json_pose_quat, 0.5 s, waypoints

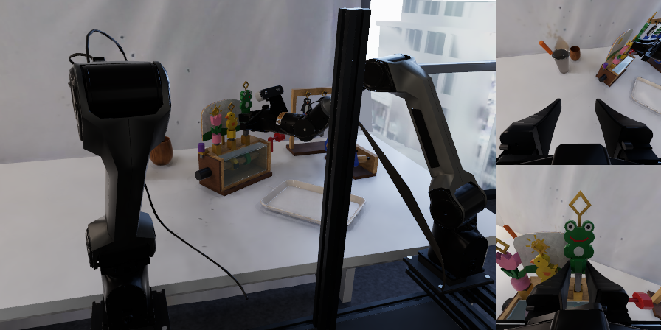R 528 -17 187, 85 52 -10, 52 -85 1, 24. L 298 285 237, 75 -16 -65, -20 -98 1, 60. Camera -578 232 528, 90 -20 -40, -22 -98 0
{"right": {"position": [0.528, -0.017, 0.187], "rotation": [0.180, -0.714, -0.204, -0.645], "gripper": 0.024}, "left": {"position": [0.298, 0.285, 0.237], "rotation": [0.045, 0.903, -0.091, 0.418], "gripper": 0.060}}

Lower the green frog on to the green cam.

{"right": {"position": [0.527, -0.017, 0.163], "rotation": [0.178, -0.719, -0.207, -0.639], "gripper": 0.000}, "left": {"position": [0.298, 0.286, 0.238], "rotation": [0.046, 0.902, -0.090, 0.419]}}
